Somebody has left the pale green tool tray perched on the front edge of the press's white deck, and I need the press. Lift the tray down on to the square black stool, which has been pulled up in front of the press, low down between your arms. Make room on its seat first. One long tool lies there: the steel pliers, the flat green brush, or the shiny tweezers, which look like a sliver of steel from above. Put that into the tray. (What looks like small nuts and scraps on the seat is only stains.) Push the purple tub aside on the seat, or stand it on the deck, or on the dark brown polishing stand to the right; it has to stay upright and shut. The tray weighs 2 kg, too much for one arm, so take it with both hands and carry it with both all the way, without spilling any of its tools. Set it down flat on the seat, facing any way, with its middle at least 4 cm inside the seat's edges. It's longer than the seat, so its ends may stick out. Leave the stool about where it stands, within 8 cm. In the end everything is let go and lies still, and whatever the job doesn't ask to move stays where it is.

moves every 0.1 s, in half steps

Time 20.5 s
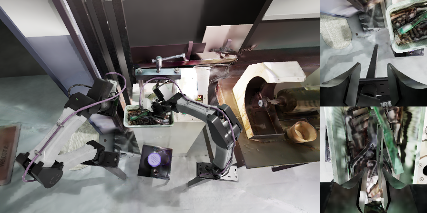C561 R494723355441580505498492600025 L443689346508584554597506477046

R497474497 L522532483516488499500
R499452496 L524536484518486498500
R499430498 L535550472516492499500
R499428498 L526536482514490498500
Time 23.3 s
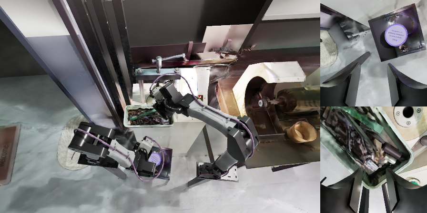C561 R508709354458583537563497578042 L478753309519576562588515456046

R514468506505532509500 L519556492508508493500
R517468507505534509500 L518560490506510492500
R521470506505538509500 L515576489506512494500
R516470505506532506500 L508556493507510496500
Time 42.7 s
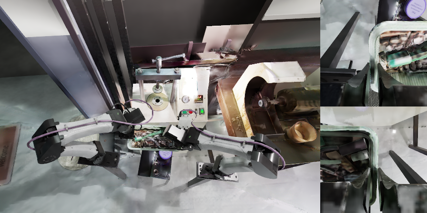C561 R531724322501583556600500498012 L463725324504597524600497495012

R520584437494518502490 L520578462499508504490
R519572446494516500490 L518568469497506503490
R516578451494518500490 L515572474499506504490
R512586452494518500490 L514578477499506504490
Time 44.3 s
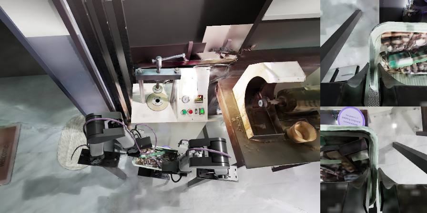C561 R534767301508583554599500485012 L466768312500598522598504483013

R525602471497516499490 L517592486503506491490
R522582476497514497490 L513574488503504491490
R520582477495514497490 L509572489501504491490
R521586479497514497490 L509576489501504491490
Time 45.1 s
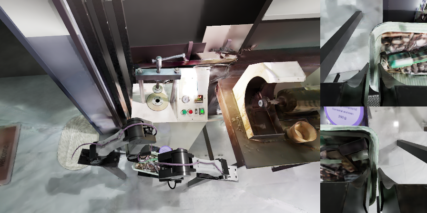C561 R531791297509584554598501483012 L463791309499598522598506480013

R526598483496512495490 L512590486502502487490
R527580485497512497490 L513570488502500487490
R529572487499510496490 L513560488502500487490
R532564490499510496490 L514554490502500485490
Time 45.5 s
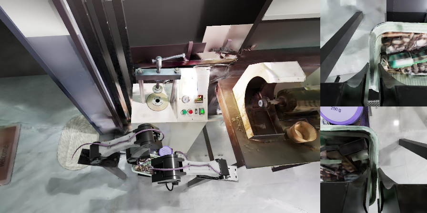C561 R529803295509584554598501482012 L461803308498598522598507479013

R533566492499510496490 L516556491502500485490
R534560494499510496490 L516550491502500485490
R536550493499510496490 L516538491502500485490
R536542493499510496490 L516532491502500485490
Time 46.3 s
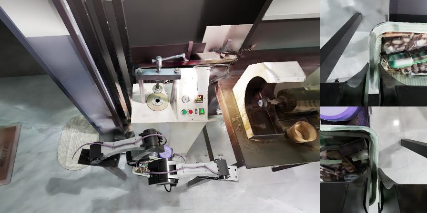C561 R528813295510584554598500482012 L460814307498597522598507479013

R538534494499510496490 L519522492502498485490
R539528496499510496490 L519516494502500487490
R539522496499510496490 L519510494502500487490
R541516496499510496490 L519506494502500485490
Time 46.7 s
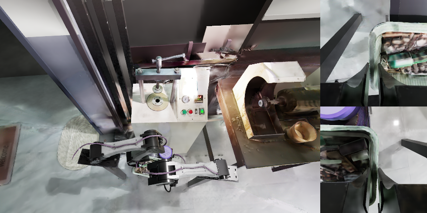C561 R528815294510584554598500482012 L460816307498597522598507479013

R539516496499510496490 L519504494502498485490
R539516496499510496490 L519504494502498485490
R539516496499510496490 L519504494502500485490
R539516496499510496490 L519504494502500485490
R541516496499510496490 L519504494502500485490
R541514496499510496490 L519504494502500485490
R541514496499508496490 L519504494502500485490
R541514496499508496490 L519504494502498485490
R541514496499510496490 L519504494502500485490
R541514496499510496490 L519504494502500485490
R541514496499510496490 L519504494502500485490
R500500500500500500490 L500500500500500500490
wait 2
R504500501 L504498499
R508500500 L508498500
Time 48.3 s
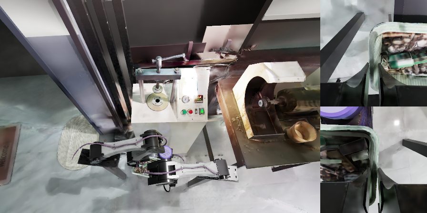C561 R526816294509584554599500483012 L459816307495597522597509479014

R510500499 L510498499500500494490
R510500499 L510498499500500494490
R512508498 L510504499501500491490
R514516498499506498490 L510510499503500489490
R516522497499508498490 L510518499502500485490
R520530496499508498490 L512524498503500482490
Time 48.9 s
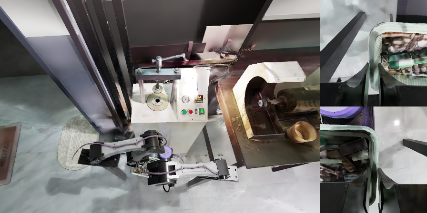C561 R525816294509584554599500483012 L458817307494597522597510479014

R525528499499508498490 L518520498502500480490
R533528498499510496490 L523518501502500479490
R537528497499512496490 L525514501502500479490
R539530496499512496490 L527516500503500476490
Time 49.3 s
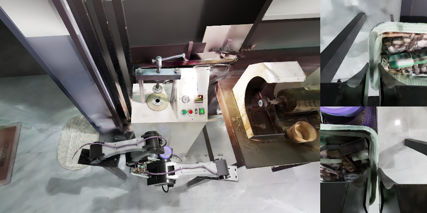C561 R524819294508584553599501483012 L456819307495597522597509479014

R541530498499514496490 L529516499503500476490
R545530497498514494490 L531516499502500474490
R547530496498516494490 L531514499502500474490
R547526496498514494490 L531512499502500474490
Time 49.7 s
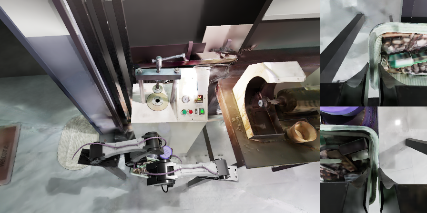C561 R524821294509584554598501483012 L456821307497597523597508479013

R547524496498514494490 L531510499501500477490
R547522496498514494490 L531510499502500479490
R547522496498514494490 L531510499502500479490
R547522496498514494490 L531510499502500479490
R547522496498514494490 L531510499502500479490
R547522496498514494490 L531510499502500479490
R547522496498514494490 L531510499502500479490
R547522496498512494490 L531510499502500479490
R547522496498512494490 L531510499502500479490
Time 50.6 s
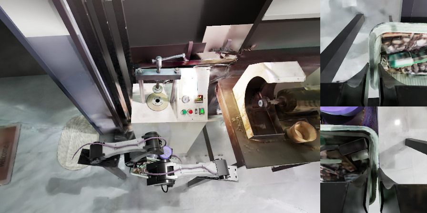C561 R524821294509584553598500482012 L456821307498597523597507479013

R547522496498512494490 L531510499502500479490
R547522496499512496490 L531510499502498479490
R547522496498512494490 L532510501502498479490
R500500500500500500490 L500500500500500500490
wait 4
R504506499499504498490 L499504498500500494490
R506510500499506498490 L497506499501502489490
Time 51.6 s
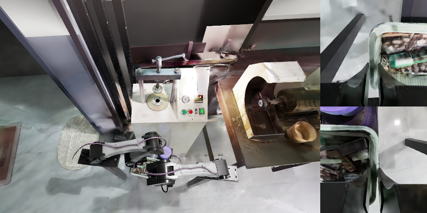C561 R524821294510584554598500483012 L456821307497597523597508479013

R508514500499510496490 L496508499500502485490
R512516498497512497490 L496510499500502481490
R512516498497512499534 L500510500501500483534
R516516497498512501534 L501510497500500485534
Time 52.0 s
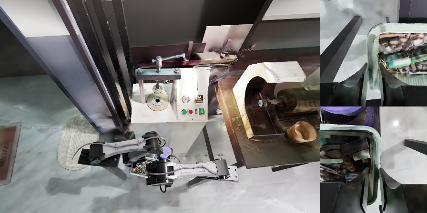C561 R521821295509583555599500484032 L458821308504597524598501478032

R520516498498514501527 L496508495500500492527
R548516493494516494500 L470508492
R548516493494516494500 L468508491
R548516493494516494500 L470508490
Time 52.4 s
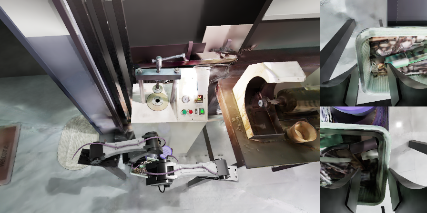C561 R519821295508583555599501484046 L460821308508597524597498477046

R548516493494516494500 L470508490
R552486492494516494500 L464488492497498505500
R556454491494514494500 L458468494495498506500
R550420491494510494500 L472448490483498507500
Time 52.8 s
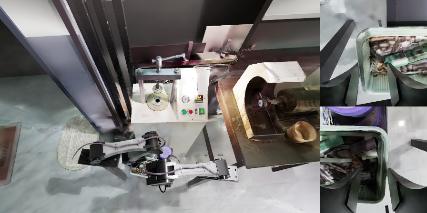C561 R519817295507583555598505480046 L460820309509596525597496478046

R545394490493508492500 L485430486468498512500
R545414490492506488500 L493436477459500517500
R562440491494504481500 L499450469455504516500
R582476494494504473500 L457474455462508524500
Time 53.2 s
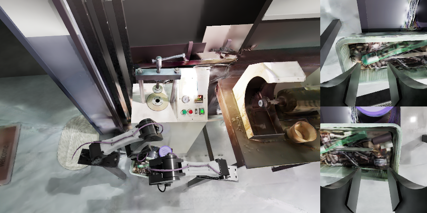C561 R512803294499584554597515479046 L473810314518597517597486480046

R599496495494504466500 L415494441467508535500
R599502495494504466500 L399500439471506536500
R594502494494502466500 L411498448477502532500
R592504494494502466500 L421498453479502527500
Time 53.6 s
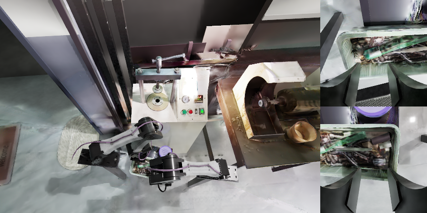C561 R513803294500584554597514479046 L470810311513599511597490479046

R592504494494502468500 L426498456480500525500
R584502495495502470500 L431498461484500524500
R566500496497502476500 L438498469488500521500
R543500497498502482500 L449498476491500518500
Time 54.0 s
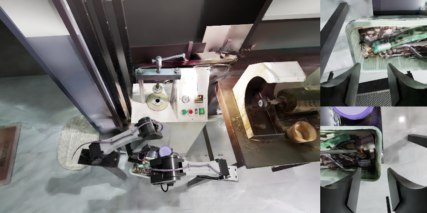C561 R521803294508585552597504478046 L465810308506600505598495478046

R527500500500502487500 L466500485495500512500
R517500501500500492500 L479502492498500507500
R506500500 L489502497
L491502499
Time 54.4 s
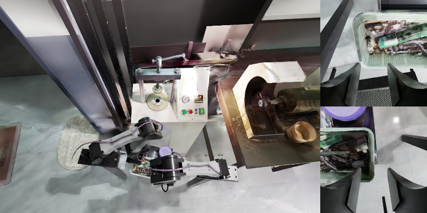C561 R524803293512585552597500477046 L462809307503600504598498479046

L493502498
L495502497
R496502501 L498502501
hold
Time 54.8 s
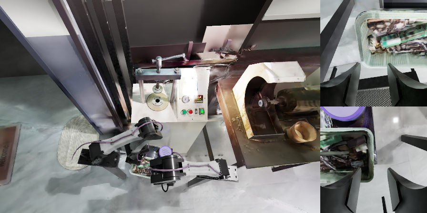C561 R524803293512585552597500477046 L461810306502600503598499479046

hold
hold
hold
hold
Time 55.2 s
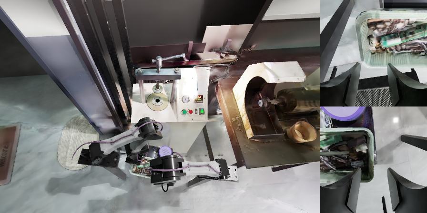C561 R524803293512585552597500477046 L461810306502600503598499479046

hold
hold
hold
hold
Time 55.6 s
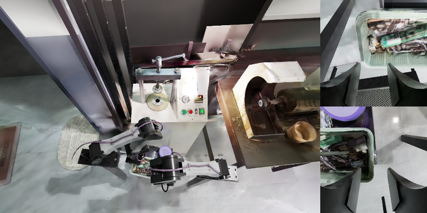C561 R525803293512585552597500477046 L461810306502600503598499479046

hold
hold
hold
hold
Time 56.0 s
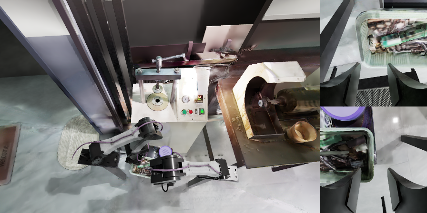C561 R525803293512585552597499477046 L461810306502600503598499479046

done
